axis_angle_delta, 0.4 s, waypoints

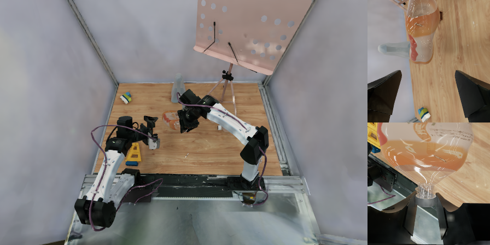R 239 32 206, 11 45 -89, 40 -84 -37, 29. L 248 181 212, 45 -76 -46, -61 11 -78, 90. Camera -146 8 964, 49 3 -87, 1 -100 -3

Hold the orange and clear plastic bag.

right position: -1.2 0.1 0.4; rotation: 0.36 0.57 0.74 4.7; gripper: 0.0
left position: -0.1 -0.6 0.6; rotation: -0.02 -0.75 -0.66 4.5
